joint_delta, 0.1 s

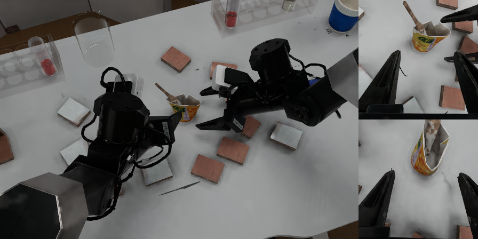R joints 18 132 -53 -35 37 -29, 409 -95 41, 36 74 -56, 90 -44 0, 71. L joints -37 125 -61 -27 -8 -23, 396 1 97, 55 -60 -59, -46 -80 38, 61. Camera 78 73 741, 42 -14 -90, -32 -95 0

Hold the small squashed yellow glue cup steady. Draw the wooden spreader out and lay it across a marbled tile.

R500500500500500500501 L524516524418464458494
